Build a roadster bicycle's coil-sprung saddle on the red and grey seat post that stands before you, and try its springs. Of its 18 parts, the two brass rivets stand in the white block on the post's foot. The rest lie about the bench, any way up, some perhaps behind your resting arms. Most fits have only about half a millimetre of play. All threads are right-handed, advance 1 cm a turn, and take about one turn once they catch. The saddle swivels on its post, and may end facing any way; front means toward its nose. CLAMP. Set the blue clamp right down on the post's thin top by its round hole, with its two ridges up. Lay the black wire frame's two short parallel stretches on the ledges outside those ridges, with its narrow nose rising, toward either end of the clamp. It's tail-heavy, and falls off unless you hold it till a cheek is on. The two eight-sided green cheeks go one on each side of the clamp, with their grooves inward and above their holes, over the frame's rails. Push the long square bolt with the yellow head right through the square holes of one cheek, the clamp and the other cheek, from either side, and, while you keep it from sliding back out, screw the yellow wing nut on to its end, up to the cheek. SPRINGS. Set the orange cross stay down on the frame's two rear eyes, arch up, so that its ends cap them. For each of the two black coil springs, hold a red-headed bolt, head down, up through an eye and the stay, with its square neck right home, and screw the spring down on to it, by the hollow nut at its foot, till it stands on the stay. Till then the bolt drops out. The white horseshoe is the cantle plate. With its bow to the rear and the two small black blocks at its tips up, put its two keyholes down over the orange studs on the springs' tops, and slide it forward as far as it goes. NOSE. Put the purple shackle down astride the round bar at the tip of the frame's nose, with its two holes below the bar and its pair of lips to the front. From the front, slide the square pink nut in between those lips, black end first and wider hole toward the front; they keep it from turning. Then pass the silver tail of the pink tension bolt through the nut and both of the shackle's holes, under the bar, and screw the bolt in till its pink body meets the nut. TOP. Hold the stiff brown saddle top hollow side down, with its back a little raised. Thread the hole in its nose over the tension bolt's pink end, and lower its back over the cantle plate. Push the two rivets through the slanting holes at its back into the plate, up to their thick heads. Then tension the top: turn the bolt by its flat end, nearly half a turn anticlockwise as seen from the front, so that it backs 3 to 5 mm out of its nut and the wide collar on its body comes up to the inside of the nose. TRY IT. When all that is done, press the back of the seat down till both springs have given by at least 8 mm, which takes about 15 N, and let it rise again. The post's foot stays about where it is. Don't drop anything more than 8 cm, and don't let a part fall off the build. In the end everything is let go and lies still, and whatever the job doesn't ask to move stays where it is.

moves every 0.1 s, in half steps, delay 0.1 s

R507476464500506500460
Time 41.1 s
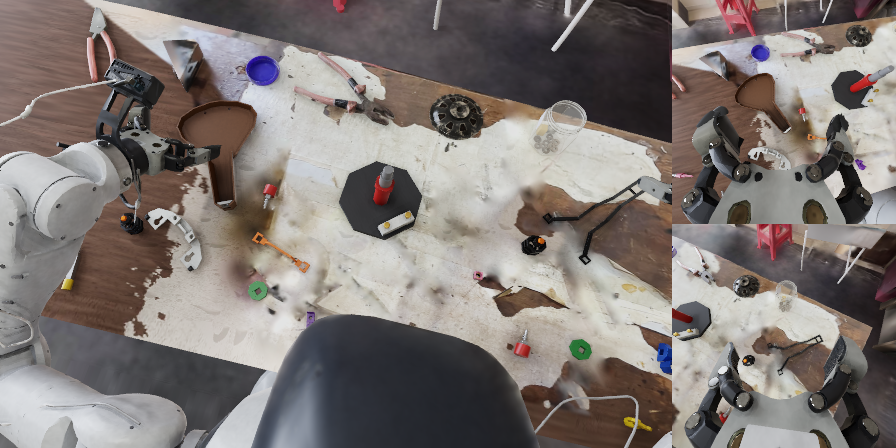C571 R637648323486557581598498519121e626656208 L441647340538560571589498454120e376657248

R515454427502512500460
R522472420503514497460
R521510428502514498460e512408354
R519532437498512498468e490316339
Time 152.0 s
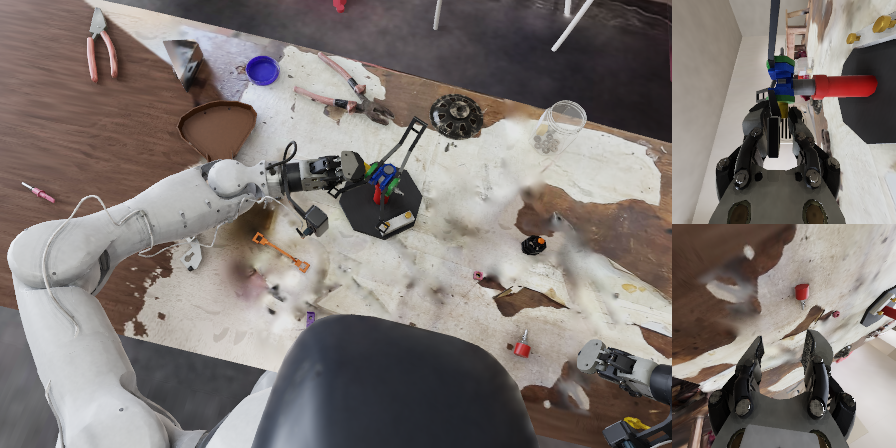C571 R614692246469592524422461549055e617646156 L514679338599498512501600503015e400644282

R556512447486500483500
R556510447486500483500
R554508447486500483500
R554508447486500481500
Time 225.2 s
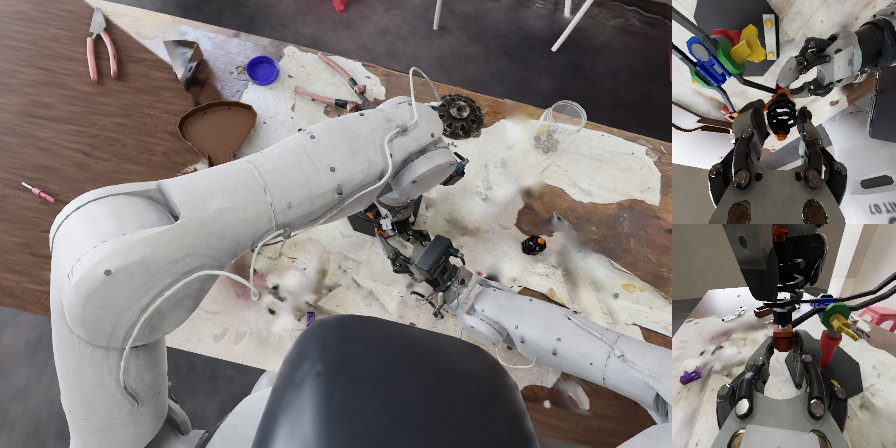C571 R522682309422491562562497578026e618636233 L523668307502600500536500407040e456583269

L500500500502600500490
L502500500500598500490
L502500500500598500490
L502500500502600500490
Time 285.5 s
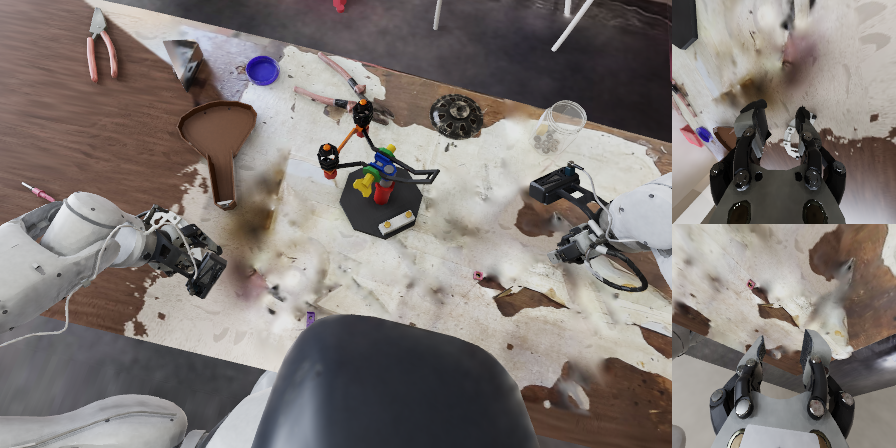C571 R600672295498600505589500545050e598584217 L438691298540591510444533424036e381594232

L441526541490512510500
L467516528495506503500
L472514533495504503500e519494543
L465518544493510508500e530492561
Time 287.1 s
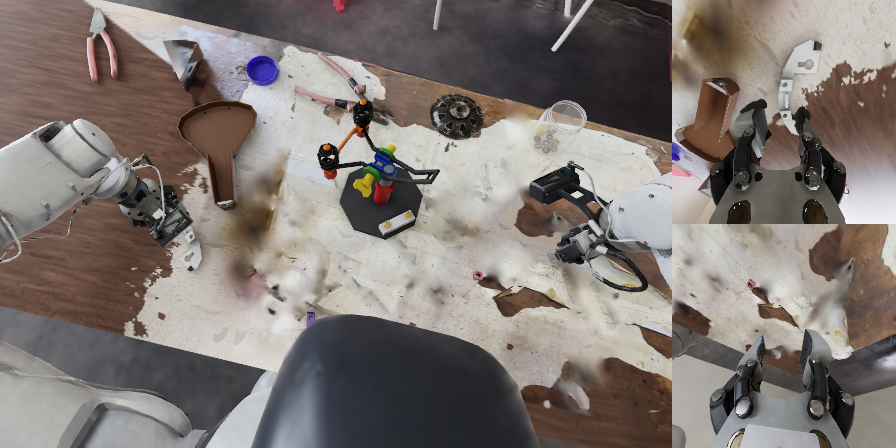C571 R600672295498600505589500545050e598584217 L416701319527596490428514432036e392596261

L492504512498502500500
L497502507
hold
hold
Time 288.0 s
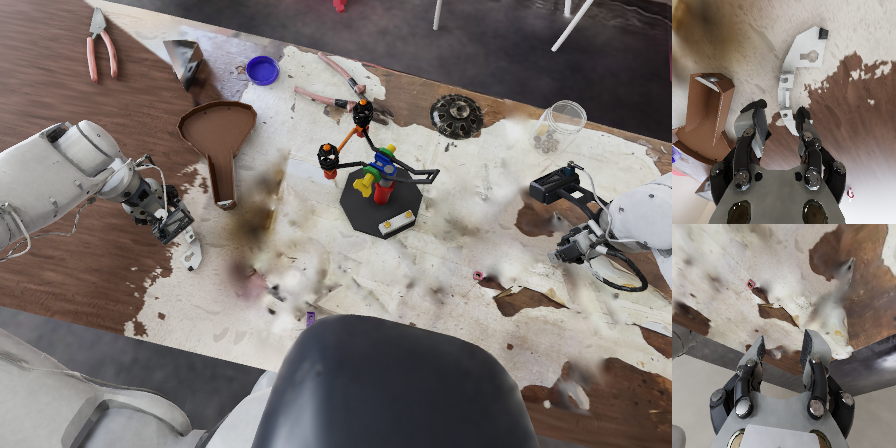C571 R600672295498600505589500545050e598584217 L415706320526596491427514433036e392598263

L507524496
L505520497502500500500
L505516497
L505514497
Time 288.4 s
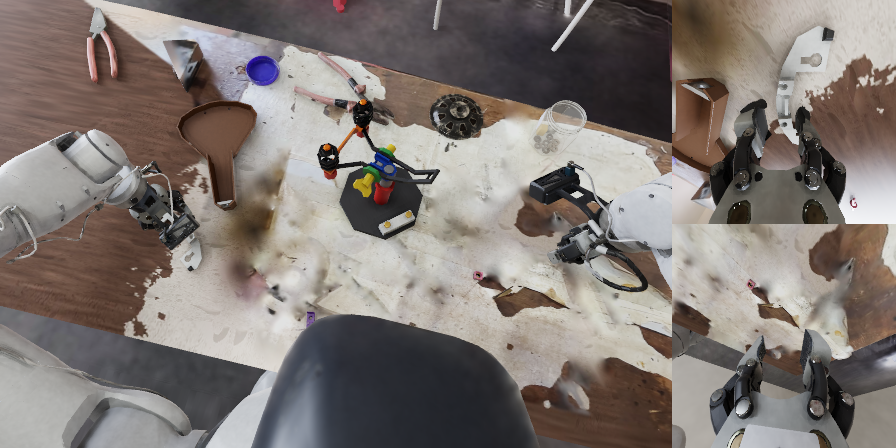C571 R600672295498600505589500545050e598584217 L416710320526596492427514433036e392600264

L505512497
L505512497
L505514497
L504510499
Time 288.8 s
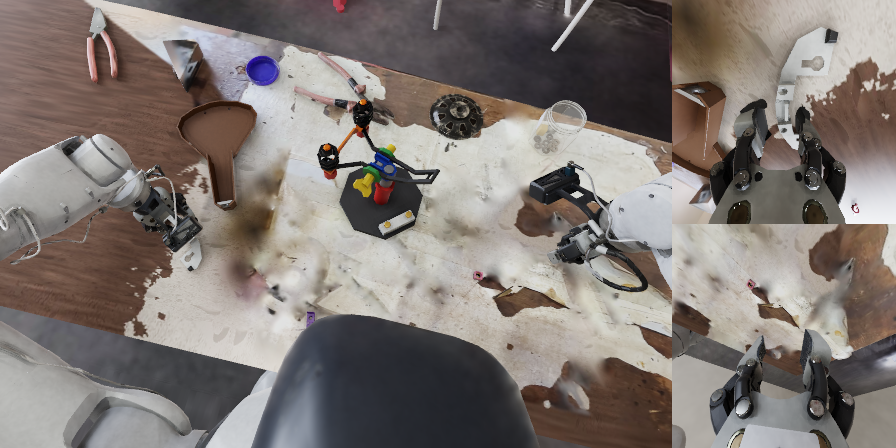C571 R600672295498600505589500545050e598584217 L417713320526596492427514433036e392601265

L502504500500500498464
L502500500500498498464
L500500500500498500477
L500500500500500500482
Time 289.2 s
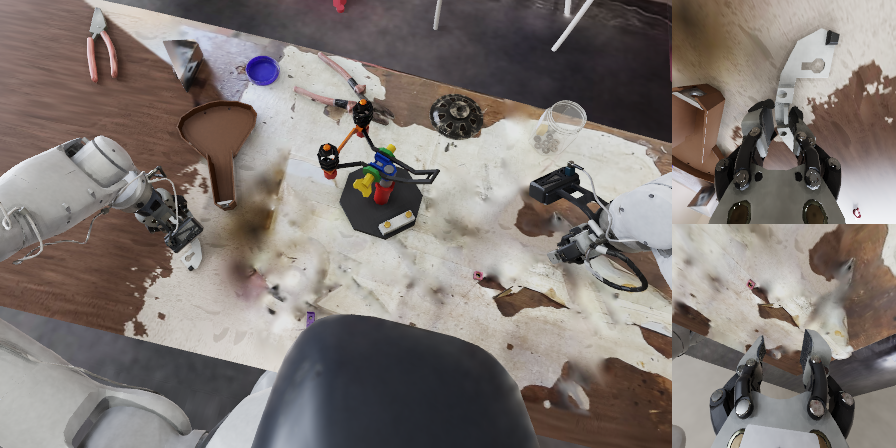C571 R600672295498600505589500545050e598584217 L417713319527596492428515433018e392602265

L500500500500500500482
L500500500500500500482
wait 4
R475492516505496503500 L500480500
R449482529508494507500 L500460500
R440478533510492508500 L500452502
R442478535512492508500 L498448502506496499490
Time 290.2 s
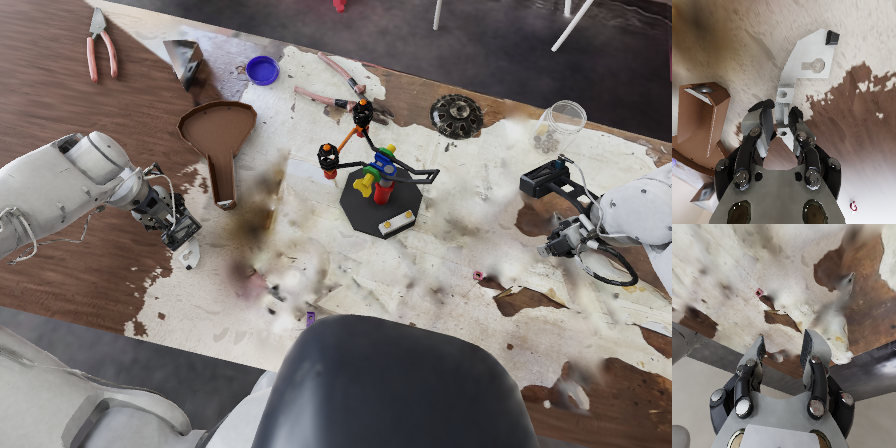C571 R593670298494600508588501547050e597584218 L417709319527596492428514432018e391600263

R440478535512492508500 L495446503508492498490
R440478533510492508500e502506510 L495446505510492498490
R442478535510494508500e504508511 L493450506514488497490
R440478535510494510500 L491452506518482496490
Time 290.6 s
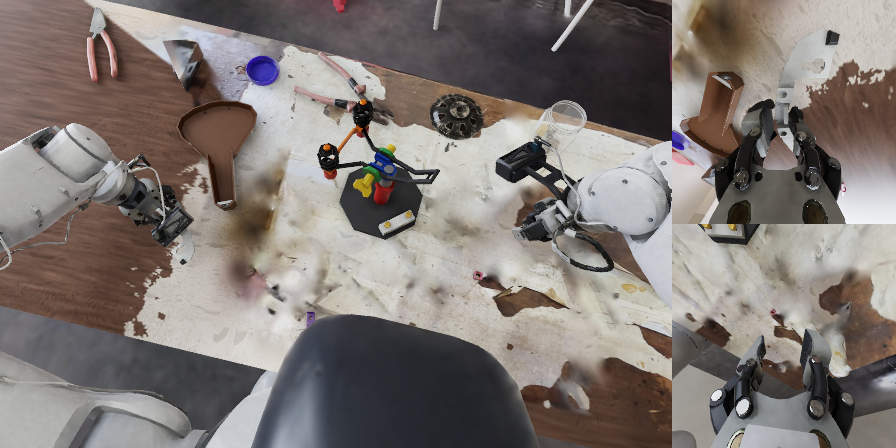C571 R580665306488598516585502552050e596584219 L416698320528596500433520429018e388595254

R440478535512492508500 L491454504518482496490
R440478535512492508500 L499458506518482496490
R438478534510492508500 L506462509520482496490
R442478533510494508500 L508466507518484496490e497482456
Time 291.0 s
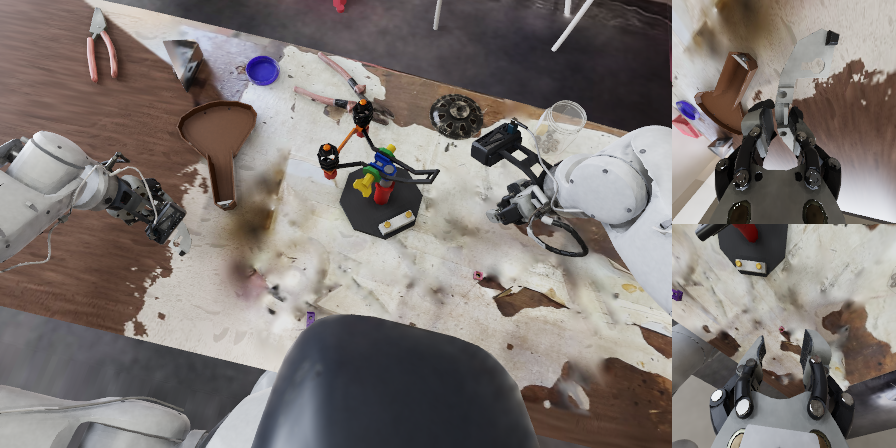C571 R569661312481596522582503557050e595584222 L415691321529594515442530424018e385593245

R442478535512494508500e498508519 L516470509518484496490e503482465
R440478535512492508500e498510521 L521474514518482498490
R440478533510492508500 L525476513518482496490
R440478533510492508500 L532478514518482496490
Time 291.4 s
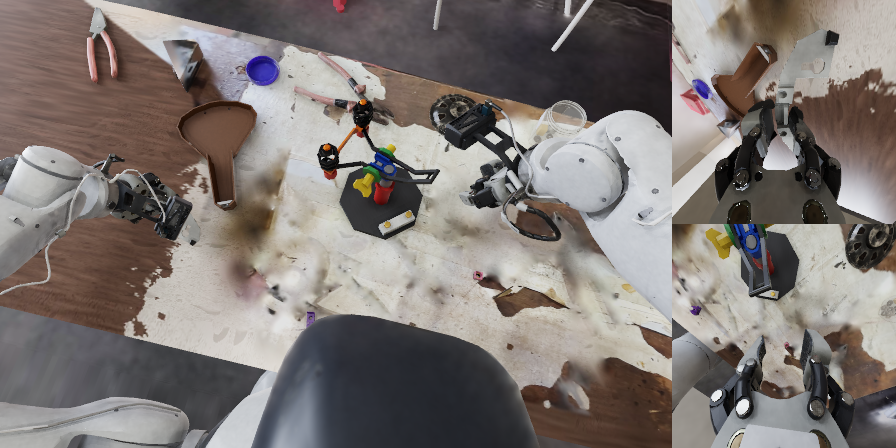C571 R557656319475593528579503561050e593585225 L419686324529591531454541421018e384591238

R438478536510492508500 L536480515518482496490
R440478533510492508500 L537482512516484497490
R440478533512494508500e493512524 L540480514516482497490
R440478535512494508500e493514526 L542480515513480495490
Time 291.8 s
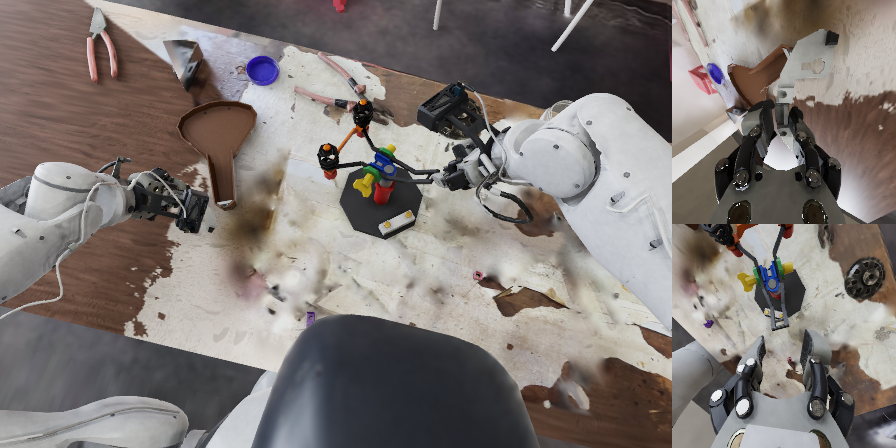C571 R545652326469589534576502565050e589585230 L425682327525585545467552421018e383591235

R438478534510492510500 L542482514513482493490
R440478533510492508500 L540484514511482494490
R438478534510492508500 L540486514509480494490
R440478533510492508500 L540484514509480494490
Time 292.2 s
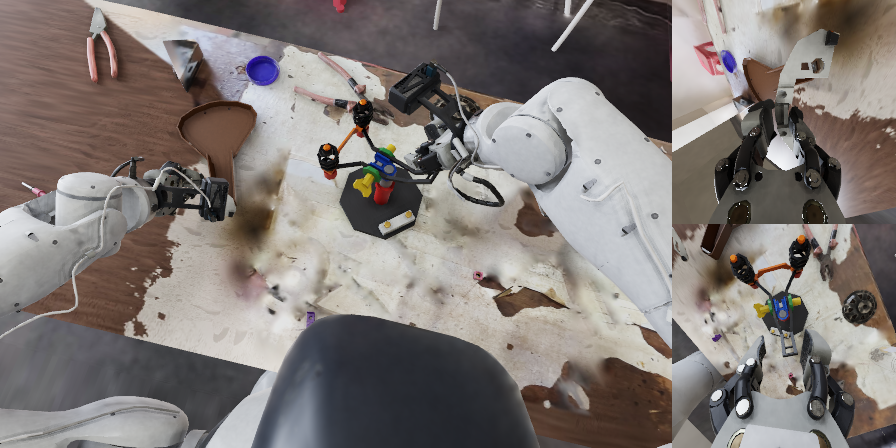C571 R532647332462584539572501569050e586587235 L433678331521580557482560422018e383591236

R440480533510492508500 L542486514509480492490
R440478533510492508500 L542486514509480492490
R440478533510494508500e484518530 L540488514509480494490
R465488520508496507500e496516519 L548484516506476490490
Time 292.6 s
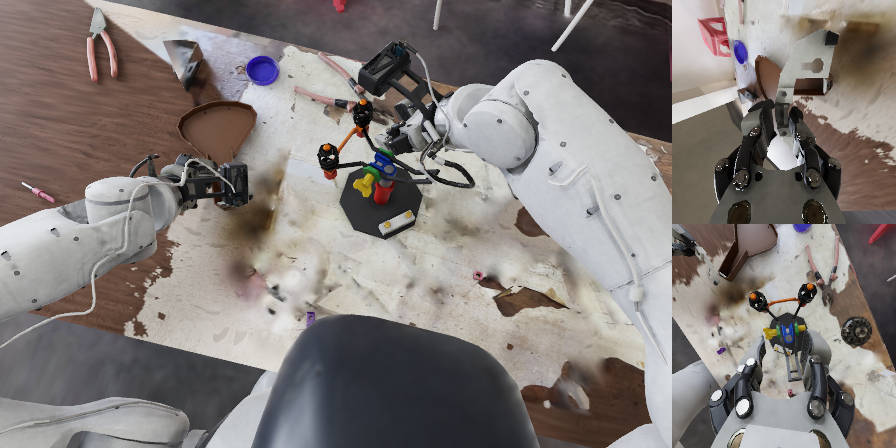C571 R520642339455579542568500573050e581589240 L440675335515575565499566425018e385591242

R487498505 L558480520506470489490
L562476523505468487490
L562478523501468487490e552484560
L561478526497470486490
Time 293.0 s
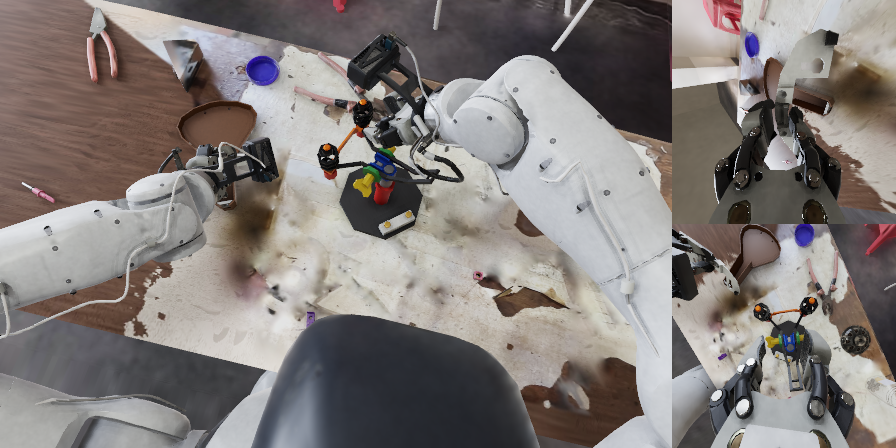C571 R517641341453577544567500574050e581590242 L451670339505571570523567430018e392589252

L563476527496470482490
L561474528494470481490
L561476526490472482490
L559474528486474481490
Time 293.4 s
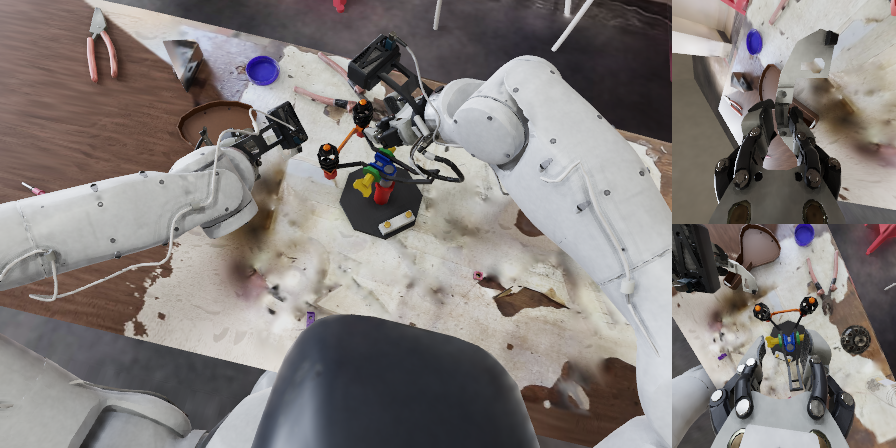C571 R517641341453577544567500574050e581590242 L463666343499575566547559434018e403587262

L562474530484476481490
L562472532481478479490
L562474530479480478490
L560472530475484479490
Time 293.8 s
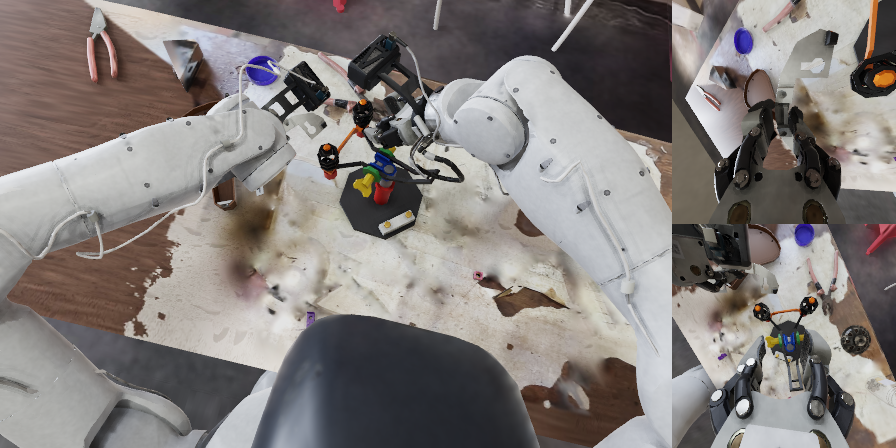C571 R517641341453577544567500574050e581590242 L475661348499584554566541437018e414587269

L559474528473486479490
L560474530473488479490
L557476529471490480490
L533486520485494487490
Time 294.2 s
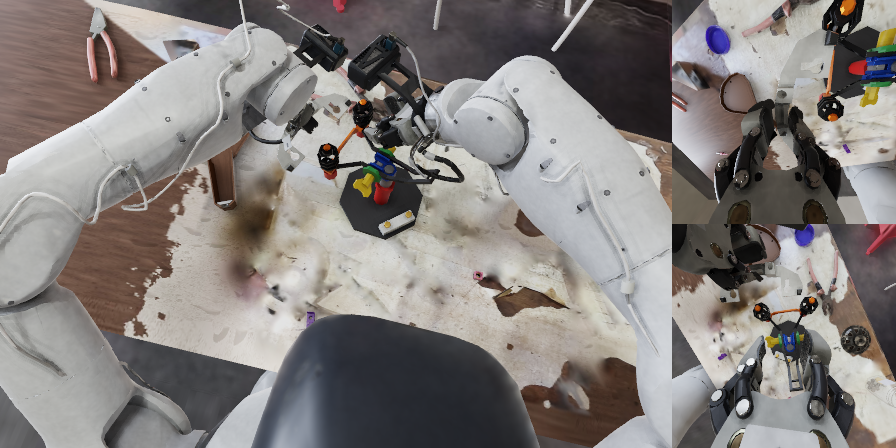C571 R517641341453577544567500574050e581590242 L487656353508593535577517438018e424590276

L529488518488494490490
L534488513481494488490
L537486519483494487490
L521492514490496492490
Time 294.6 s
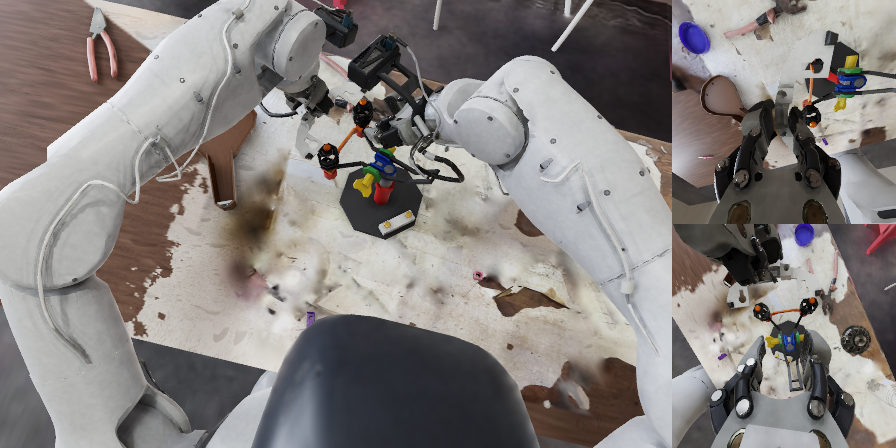C571 R517641341453577544567500574050e581590242 L493653356515596524580502440018e432594281

L514506507495498495490
L511516504e516500501
L509518502498500498490e516498499
L503512505498498500490
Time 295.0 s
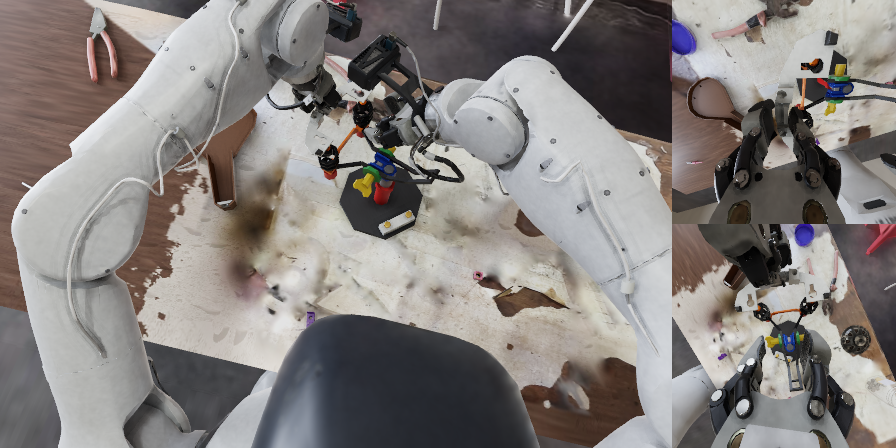C571 R517641341453577544567500574050e581590242 L497654357519596519581496441018e436596283

L503506505
L507512503498500498490
L506514501
L506512501
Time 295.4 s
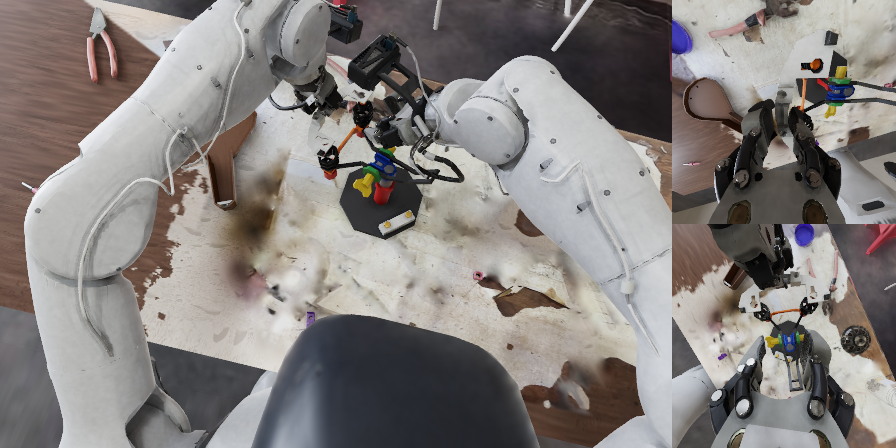C571 R517641341453577544567500574050e581590242 L497656358519596518581495442018e438597283

L504506501
L502504500
L502500500
hold
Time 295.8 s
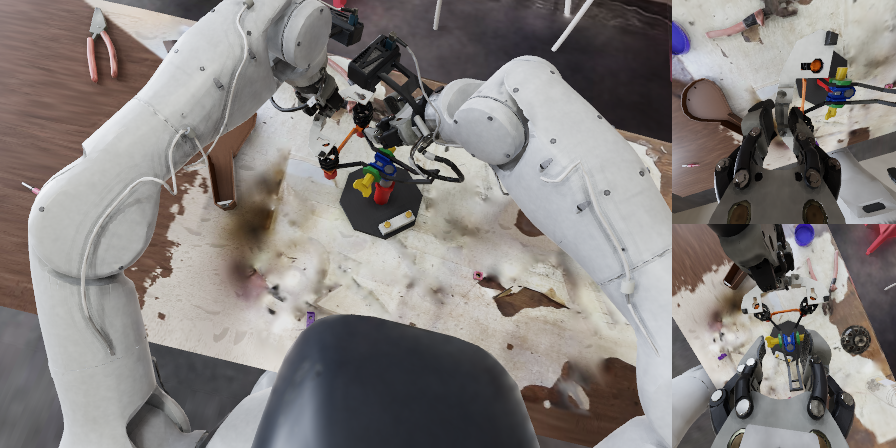C571 R517641341453577544567500574050e581590242 L498657358519596518581495442018e438597283

L502504500
L504508499498502502490
L503506497
L502504500
hold
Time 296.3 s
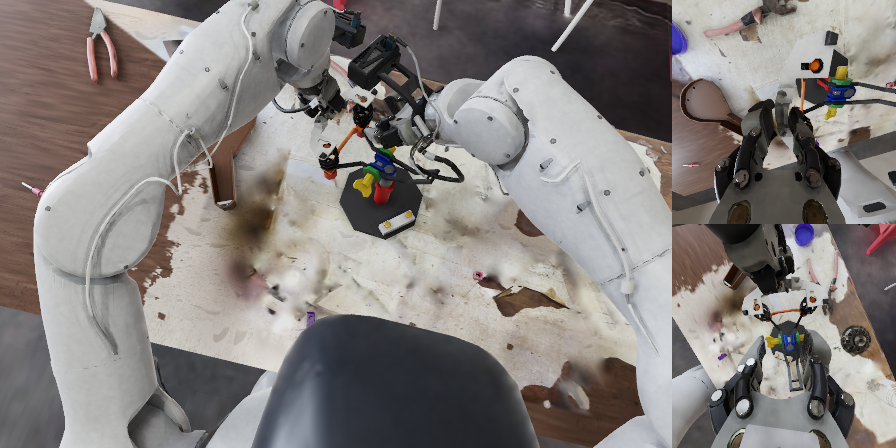C571 R517641341453577544567500574050e581590242 L498658357519597517581495441018e439598284

hold
L500504500
L500510500
L500512500
L498512500
L500512500
